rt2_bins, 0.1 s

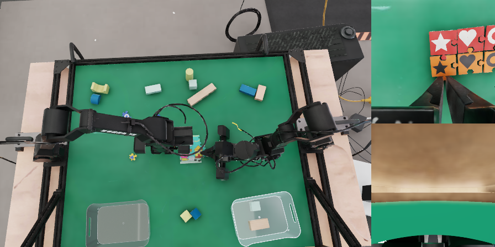R -25 -73 10, 10 90 -43, -99 12 0, 0. L -4 69 12, 0 0 -100, -6 -100 0, 3. Camera -204 -12 971, 29 0 -96, -5 -100 -1

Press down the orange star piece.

0 128 128 128 128 128 128 255 128 128 128 127 128 128 254
